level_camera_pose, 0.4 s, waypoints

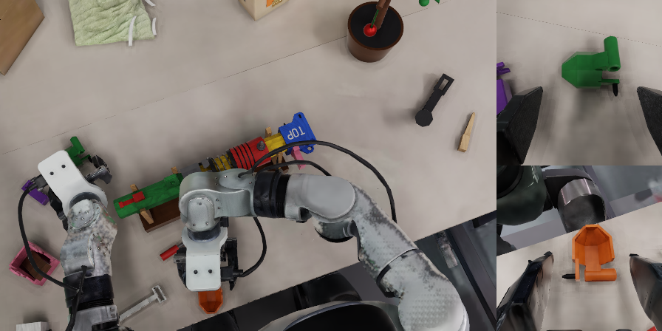R -58 891 83, 4 78 -63, -100 2 -4, 57. L -291 903 270, -38 63 68, 84 -7 54, 71. Camera 940, 0 96 30, 100 0 0
R485723271504578437400502496057 L427726318462563568584493554071

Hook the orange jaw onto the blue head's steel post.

R484723271503579439400500495058 L427726318462563568584493554072
